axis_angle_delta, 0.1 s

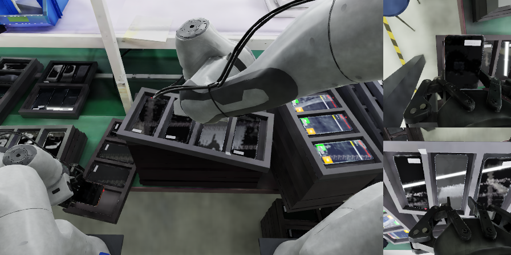R 391 -50 399, 17 -15 -97, 23 97 -11, 45. L 240 414 146, 18 -1 -98, 96 -21 17, 78. Camera -123 -5 991, 62 1 -79, 2 -100 0

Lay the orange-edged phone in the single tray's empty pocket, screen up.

right position: 2.9 0.8 0.6; rotation: 0.42 0.90 -0.10 10.0; gripper: 3.9
left position: 1.9 -1.9 -4.4; rotation: -0.69 -0.72 0.09 3.5; gripper: 3.7
